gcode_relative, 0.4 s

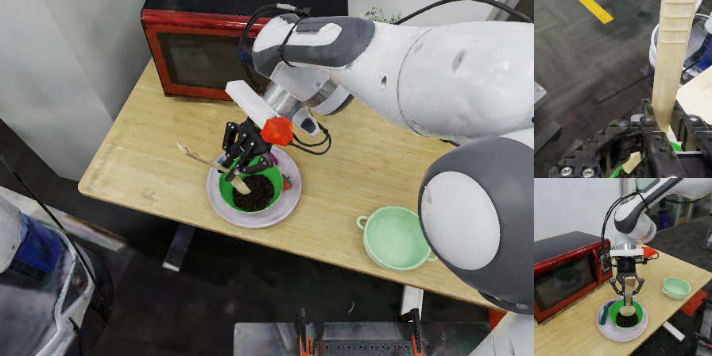R 449 310 200, -48 61 -63, 79 61 -1, 20. Camera 82 233 889, 46 -1 -89, -1 -100 0

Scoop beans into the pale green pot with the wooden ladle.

G91 G1 X3.2 Y0.2 Z-10.8 A1.8 B1.0 C-4.0 S0.0
